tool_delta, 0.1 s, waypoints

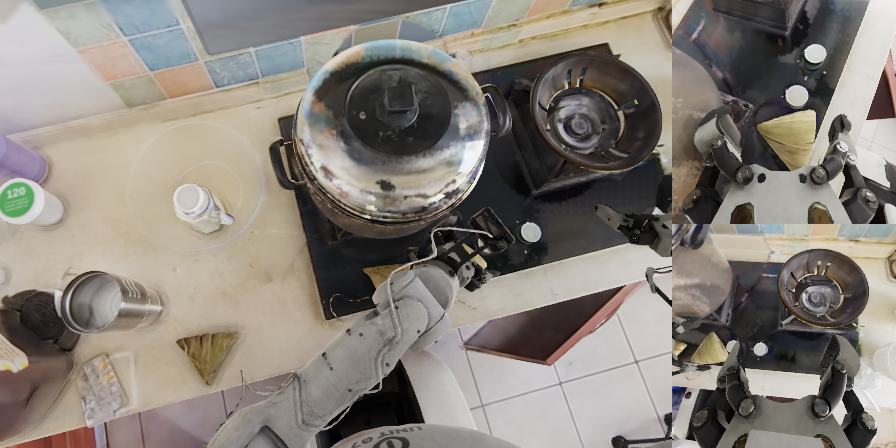R 465 654 201, -27 57 78, 95 0 32, 104. L 255 790 150, 60 61 52, 61 7 -79, 119. Camera 863, 0 97 23, 100 0 0

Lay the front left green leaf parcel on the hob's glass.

R500500500501500500501 L506500495500501499501
